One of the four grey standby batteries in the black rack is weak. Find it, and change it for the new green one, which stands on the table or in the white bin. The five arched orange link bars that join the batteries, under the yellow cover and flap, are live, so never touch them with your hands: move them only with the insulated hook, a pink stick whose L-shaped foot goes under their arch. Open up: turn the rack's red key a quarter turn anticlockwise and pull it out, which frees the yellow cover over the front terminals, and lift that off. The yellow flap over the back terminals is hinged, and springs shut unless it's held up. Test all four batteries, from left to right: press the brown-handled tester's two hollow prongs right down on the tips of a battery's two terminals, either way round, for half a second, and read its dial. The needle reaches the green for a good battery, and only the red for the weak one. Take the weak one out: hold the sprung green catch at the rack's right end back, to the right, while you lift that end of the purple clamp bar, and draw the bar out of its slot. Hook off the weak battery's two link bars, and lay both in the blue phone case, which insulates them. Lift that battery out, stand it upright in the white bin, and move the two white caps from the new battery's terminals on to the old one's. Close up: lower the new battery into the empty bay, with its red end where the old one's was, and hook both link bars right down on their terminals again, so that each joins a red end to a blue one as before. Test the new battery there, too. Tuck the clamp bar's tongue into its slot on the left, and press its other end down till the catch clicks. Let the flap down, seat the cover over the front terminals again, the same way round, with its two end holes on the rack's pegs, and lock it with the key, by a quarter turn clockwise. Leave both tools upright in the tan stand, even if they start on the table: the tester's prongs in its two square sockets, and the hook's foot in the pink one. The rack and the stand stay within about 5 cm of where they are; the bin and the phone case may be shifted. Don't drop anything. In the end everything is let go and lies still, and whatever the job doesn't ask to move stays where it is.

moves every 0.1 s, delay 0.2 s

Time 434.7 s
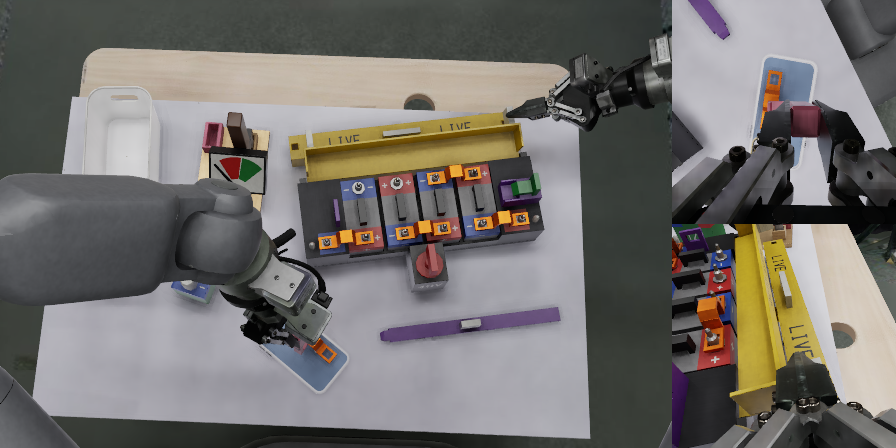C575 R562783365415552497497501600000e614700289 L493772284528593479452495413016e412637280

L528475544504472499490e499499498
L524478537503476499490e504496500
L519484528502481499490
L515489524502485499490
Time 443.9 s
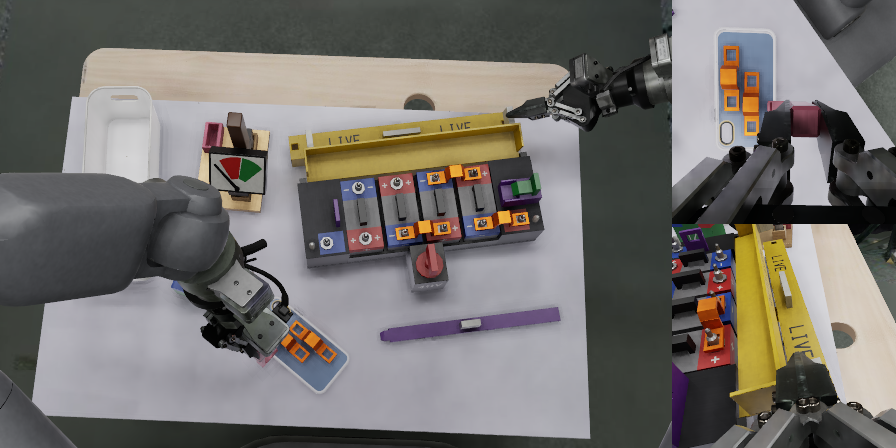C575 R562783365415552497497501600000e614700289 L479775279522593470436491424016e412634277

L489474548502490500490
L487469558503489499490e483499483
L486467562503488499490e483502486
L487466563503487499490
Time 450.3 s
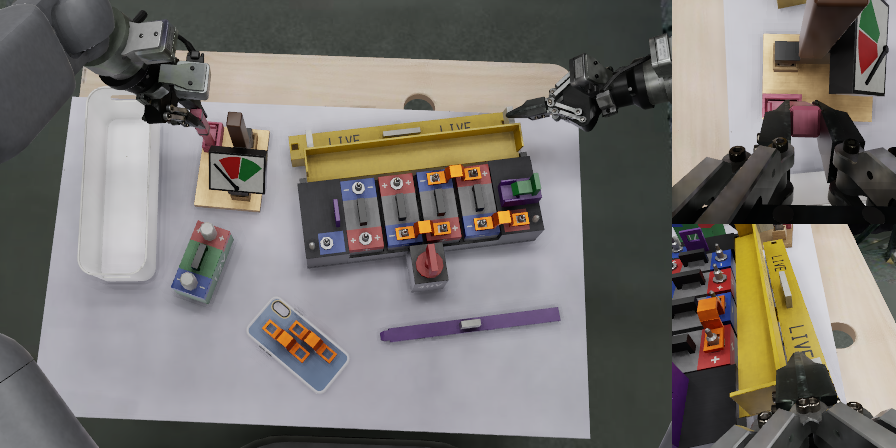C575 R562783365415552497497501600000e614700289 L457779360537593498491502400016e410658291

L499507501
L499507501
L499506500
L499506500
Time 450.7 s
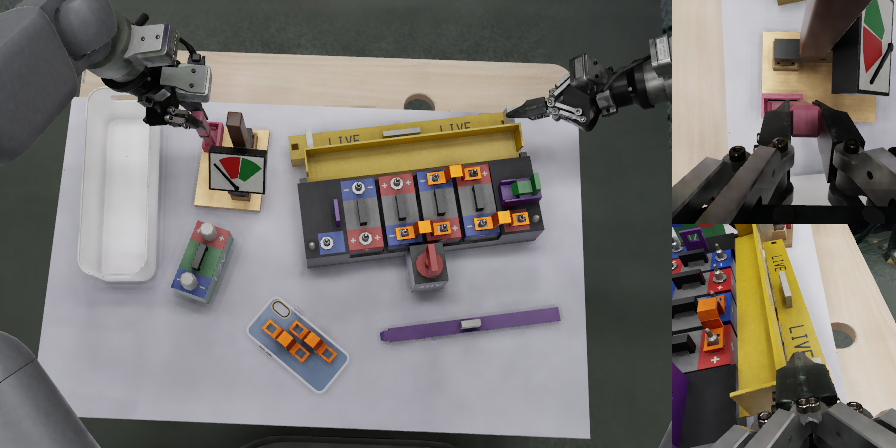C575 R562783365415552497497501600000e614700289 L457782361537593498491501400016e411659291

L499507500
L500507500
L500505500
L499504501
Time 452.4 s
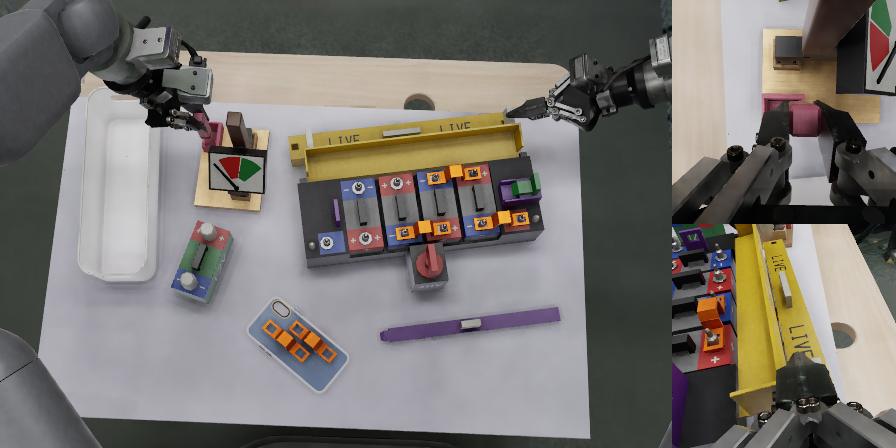C575 R562783365415552497497501600000e614700289 L457783361537593498491502400030e411660292

hold
hold
hold
hold
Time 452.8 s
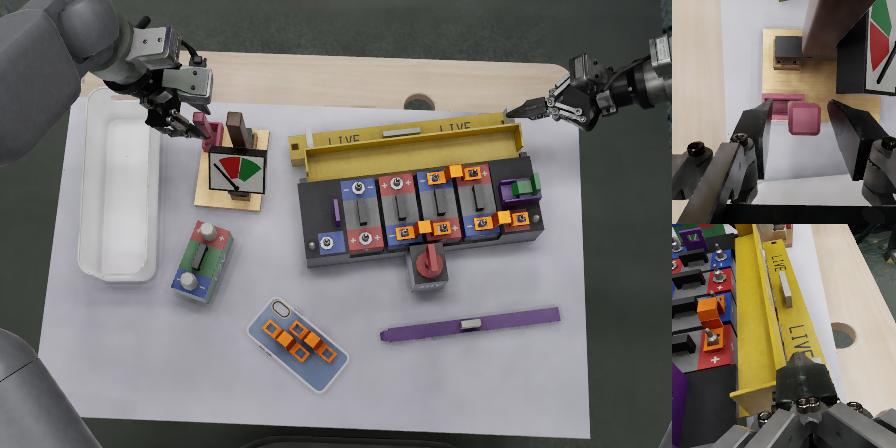C575 R562783365415552497497501600000e614700289 L457783361537593498491502400037e411660292

L500494500
L500488500
L500475501
L500465500
L507463497
L514467493500499500500
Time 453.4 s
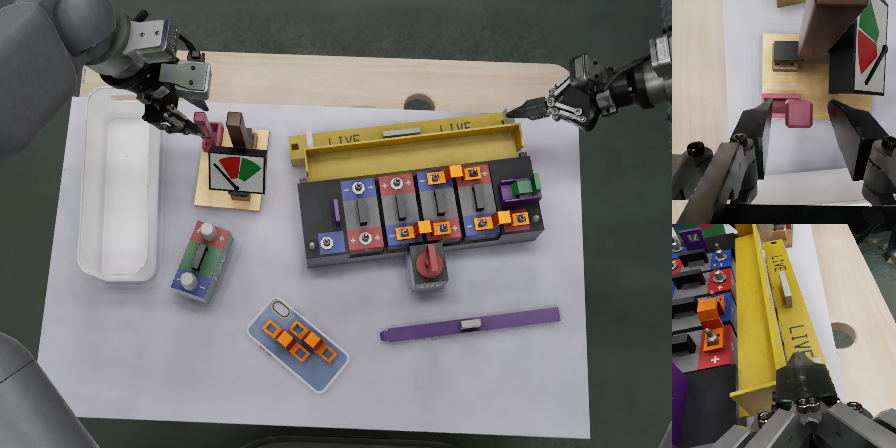C575 R562783365415552497497501600000e614700289 L457777360536593498491501400037e410656290

L524469486500498500500
L531467483500497500500
L538477478500497500500
L540489477500497501500e499491494
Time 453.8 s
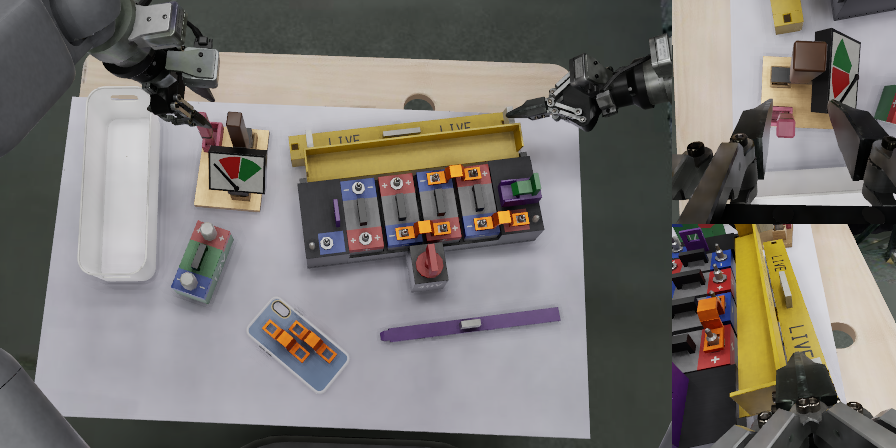C575 R562783365415552497497501600000e614700289 L463764357536593499494501400037e410649286

L546507470499497501506e502499501
L552518468500497500506
L554528463499497501506
L555529462498496501500
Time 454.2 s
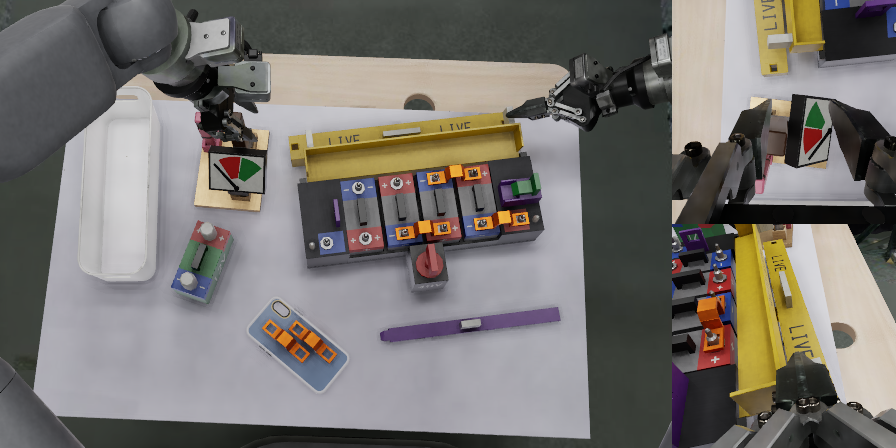C575 R562783365415552497497501600000e614700289 L479762350534594503501502400040e411645284

L552527465498496501500
L548526467499497501500
L539521473499498501500
L532517476499498501500
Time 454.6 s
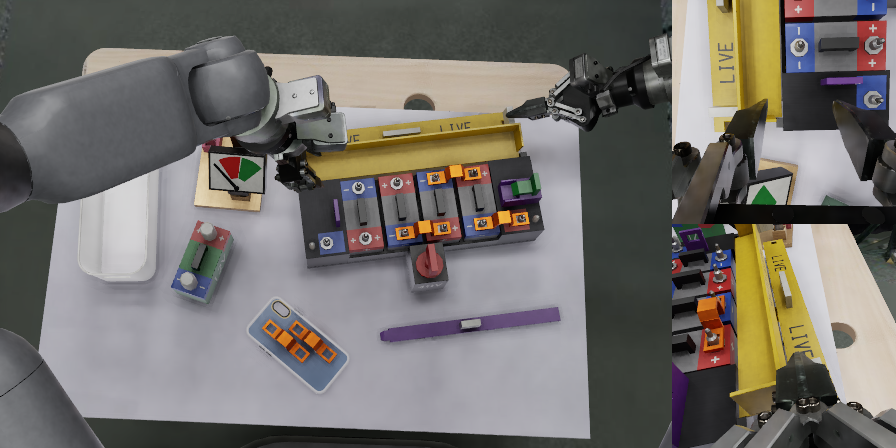C575 R562783365415552497497501600000e614700289 L500773339532594504509502400044e418647291

L521511486e524495508
L514508489e524489505
L503503498
hold
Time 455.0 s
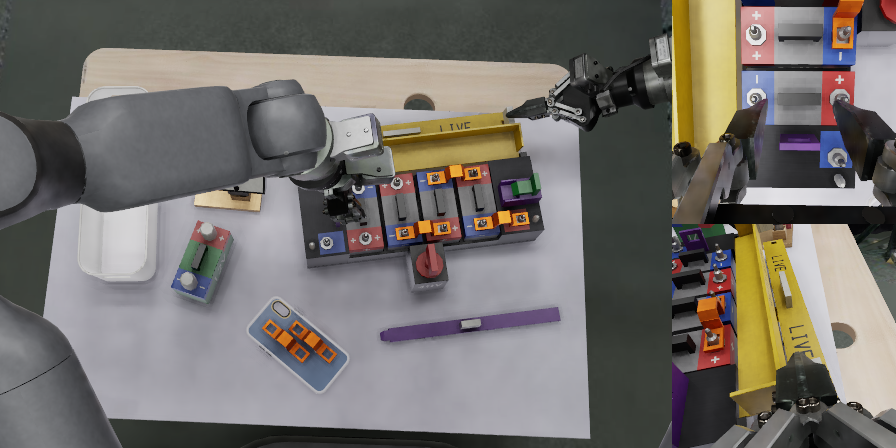C575 R562783365415552497497501600000e614700289 L512779331532595504511501401044e426650296

hold
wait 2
L500506501
L501512501
L500522500
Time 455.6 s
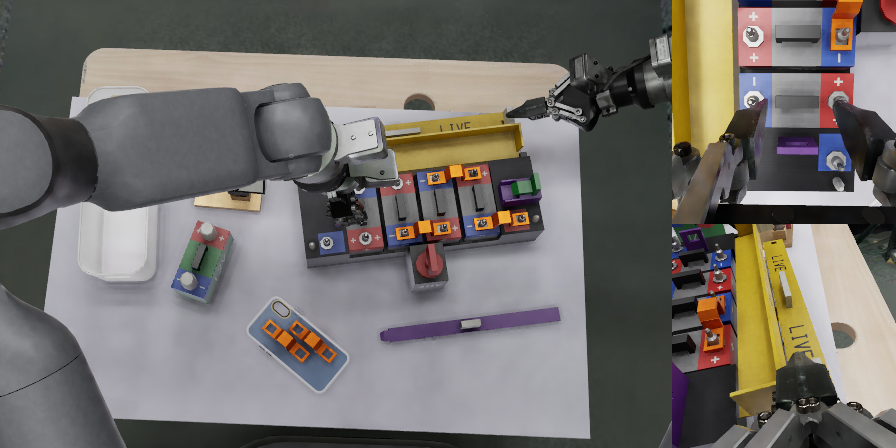C575 R562783365415552497497501600000e614700289 L513779331531595505511501401044e429648297

L499529500e511513509
L499525499e511510508
L498517499
L499507500499499500460
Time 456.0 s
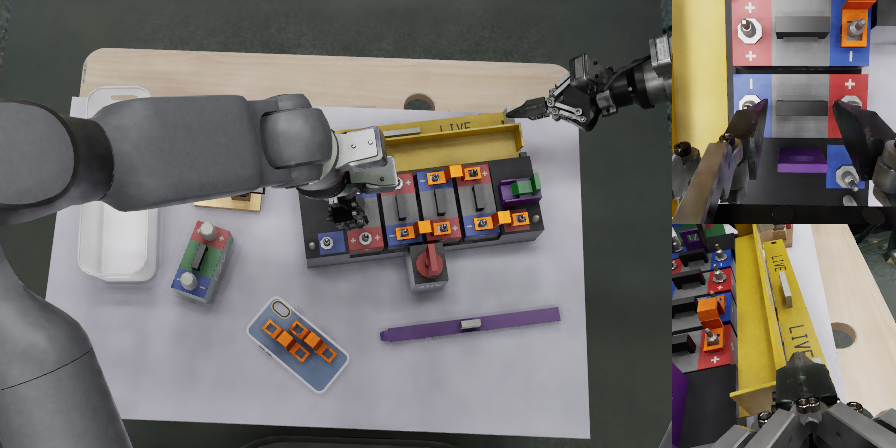C575 R562783365415552497497501600000e614700289 L513787331532595505511501401044e431652299

L499503500499499500460
L500501500500499500465
L500501500500500500465
L500501500500500500465
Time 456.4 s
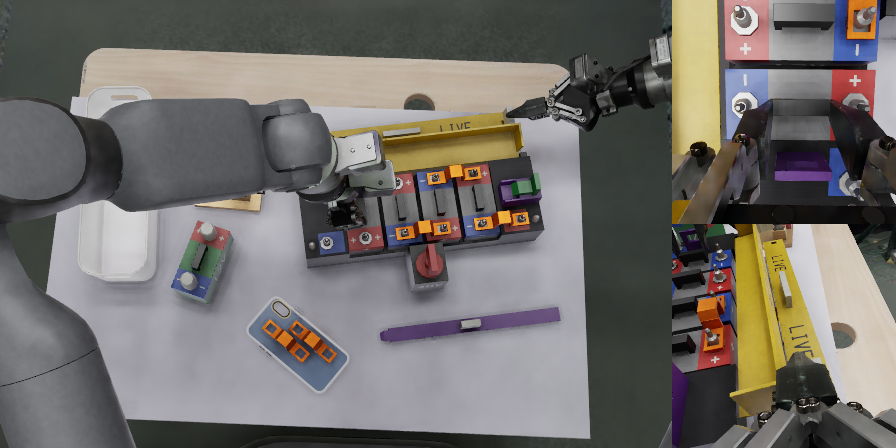C575 R562783365415552497497501600000e614700289 L513790331531595504512501401036e432653300

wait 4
L500495500
L500488499
L500476500
L500468501
L500464501
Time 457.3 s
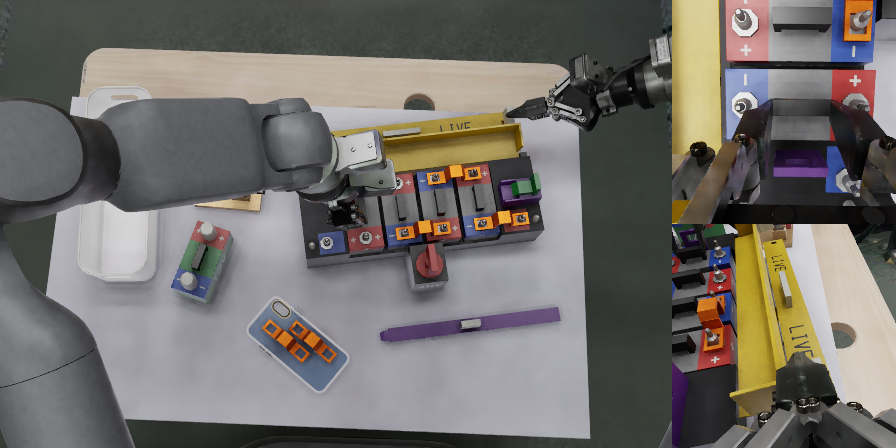C575 R562783365415552497497501600000e614700289 L513788331531595504512501401036e432651299

L500464501
L500465501e501472485
L500465501e503471484
L490470502
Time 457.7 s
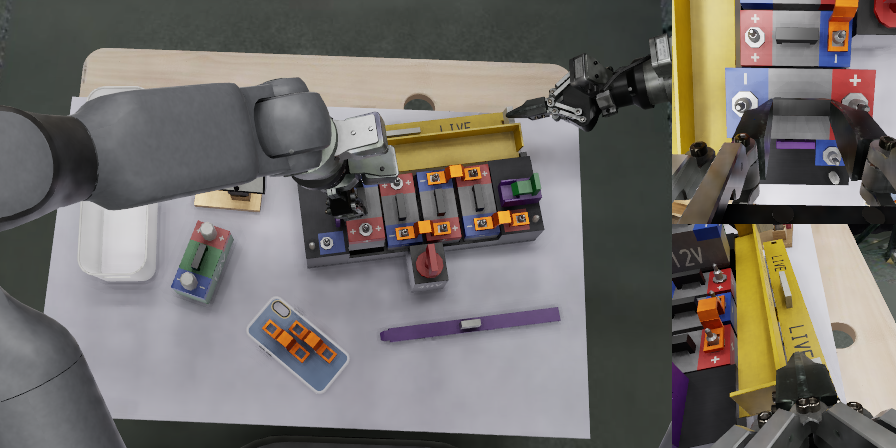C575 R562783365415552497497501600000e614700289 L512773331531595504512500401036e429642294

L481476502
L462481503500501500490
L450481502e471483472
L437486504501501500490e464487468
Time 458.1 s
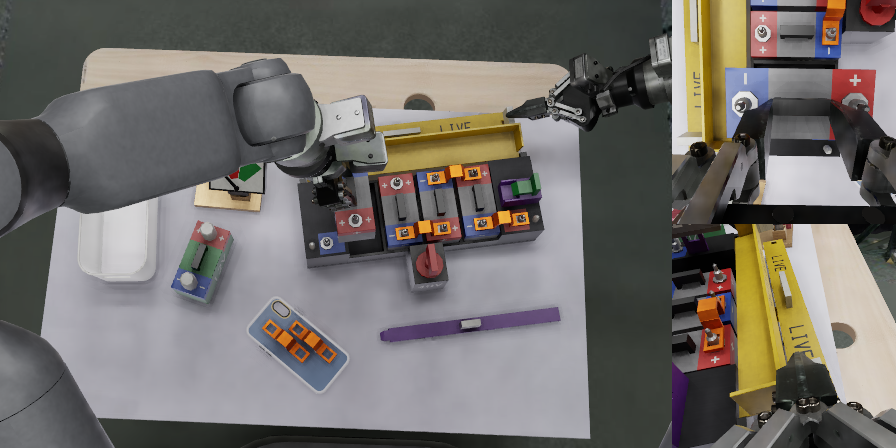C575 R562783365415552497497501600000e614700289 L507765330531595504511500401036e426635287

L433490503501502500490
L430495501
L431497502500501500490
L431498502500502500490e460512470
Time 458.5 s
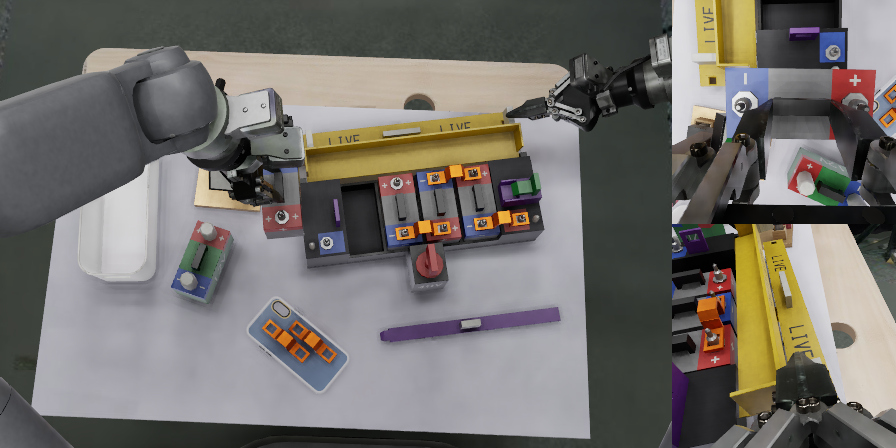C575 R562783365415552497497501600000e614700289 L478760330531595503508501400036e410633274

L431498504e461516470
L432499505501500499490
L432501505501501499490
L439503505
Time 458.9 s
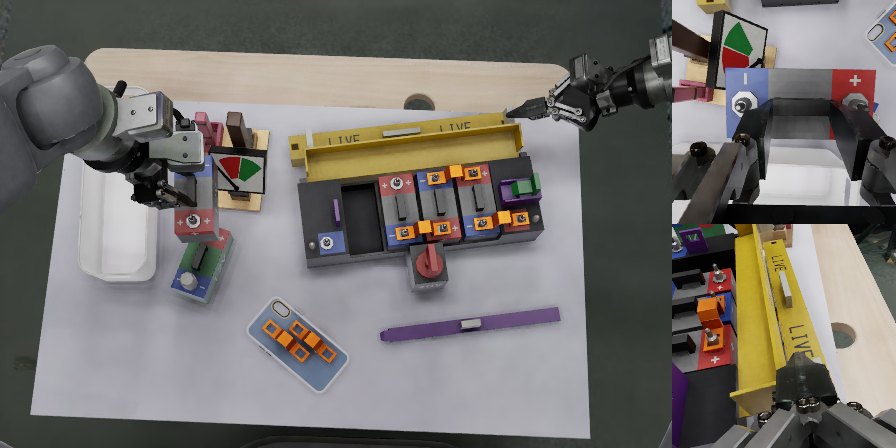C575 R562783365415552497497501600000e614700289 L454761329531595501505500400036e398636263

L445504506500500500490
L460505505e485515490
L470507504e487514493
L488508502
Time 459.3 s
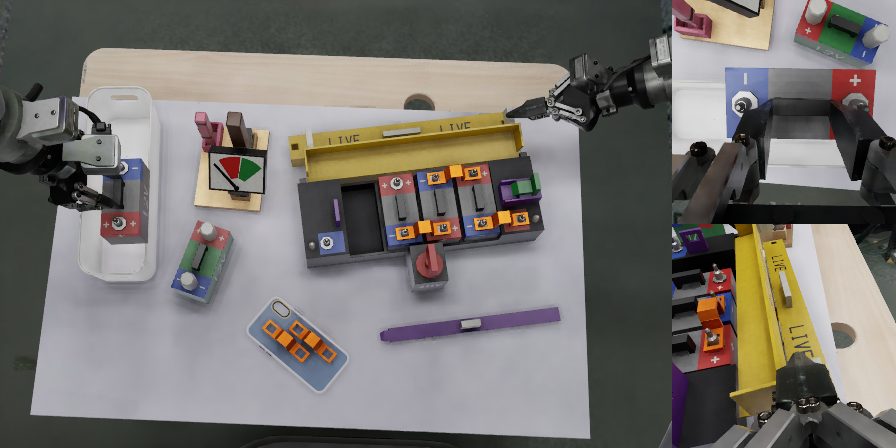C575 R562783365415552497497501600000e614700289 L430763329532595501503500400036e390641256

L496508501
L500505501
hold
L501498502
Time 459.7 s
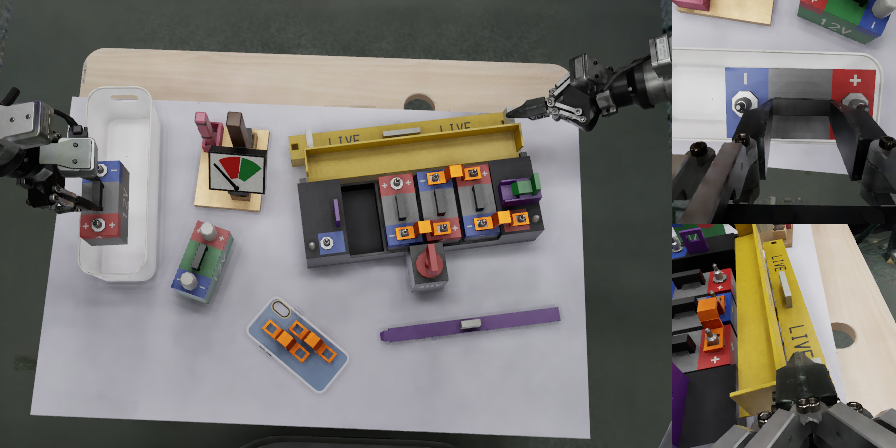C575 R562783365415552497497501600000e614700289 L425767329532595501504499400036e388644255

L501498502
L500498502
L500498502
L501498502
L501498502
L501498502
L501498502
L501498502
L500499502
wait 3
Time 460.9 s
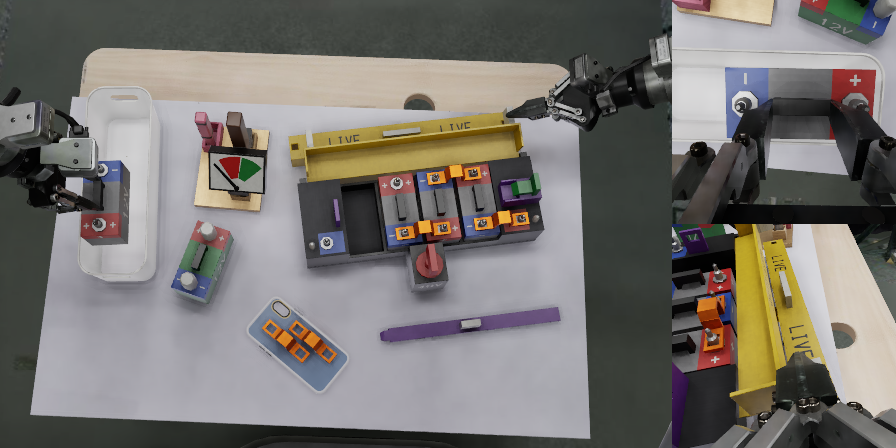C575 R562783365415552497497501600000e614700289 L425766330532595501503500400036e388645256

hold
L500506501
L501513503500500501490
L500530502
L500542501
L499545497
